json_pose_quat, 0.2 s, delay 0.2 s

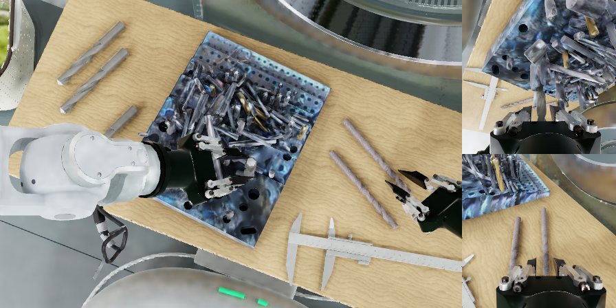R 451 -164 264, 36 61 -71, 86 -51 0, 27. L 362 67 381, 37 -59 -71, 84 54 0, 28. Camera 202 34 1221, 20 7 -98, 34 -94 0
{"right": {"position": [0.451, -0.164, 0.264], "rotation": [0.189, -0.804, -0.456, -0.332], "gripper": 0.027}, "left": {"position": [0.362, 0.067, 0.381], "rotation": [0.330, 0.445, 0.812, -0.182], "gripper": 0.028}}

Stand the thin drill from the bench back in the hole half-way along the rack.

{"right": {"position": [0.454, -0.163, 0.261], "rotation": [0.190, -0.803, -0.458, -0.331], "gripper": 0.000}, "left": {"gripper": 0.029}}
